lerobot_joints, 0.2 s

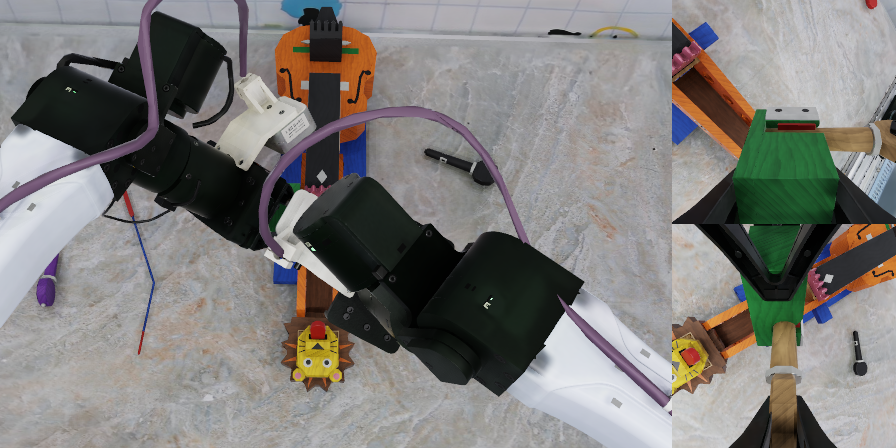R joints 53 91 92 -61 19 -17, 276 -30 244, 56 17 -81, 77 -47 43, 11. L joints -26 103 103 -68 35 7, 322 41 233, 3 -65 -76, -64 -59 49, 42. Camera 1 8 841, 47 -2 -88, 1 -100 2
{"right_j1.pos": 53.2, "right_j2.pos": 91.1, "right_j3.pos": 92.4, "right_j4.pos": -60.7, "right_j5.pos": 18.9, "right_j6.pos": -16.9, "right_grip.pos": 12, "left_j1.pos": -26.3, "left_j2.pos": 103.4, "left_j3.pos": 102.8, "left_j4.pos": -67.6, "left_j5.pos": 35.3, "left_j6.pos": 6.8, "left_grip.pos": 45}

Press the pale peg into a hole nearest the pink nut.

{"right_j1.pos": 50.7, "right_j2.pos": 92.2, "right_j3.pos": 93.3, "right_j4.pos": -59.6, "right_j5.pos": 10.7, "right_j6.pos": -8.8, "right_grip.pos": 0, "left_j1.pos": -26.4, "left_j2.pos": 98.2, "left_j3.pos": 95.1, "left_j4.pos": -56.4, "left_j5.pos": 39.1, "left_j6.pos": 3.1, "left_grip.pos": 0}
